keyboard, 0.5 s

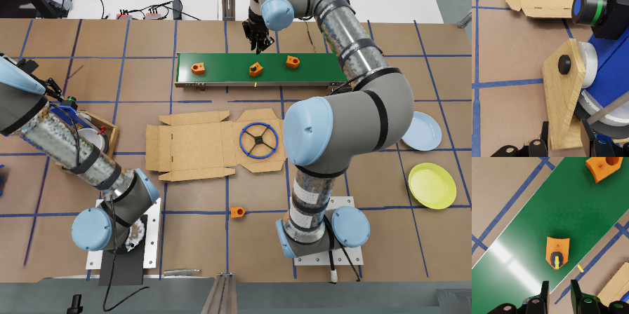R 84 764 677, 0 100 0, 68 0 -73, 24. L -655 856 482, 62 71 -34, -21 -27 -94, 35. Camera 987, 1 95 31, 100 -1 0

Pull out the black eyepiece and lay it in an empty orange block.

L> d52 r35 w18 k33 e15 j19 x1
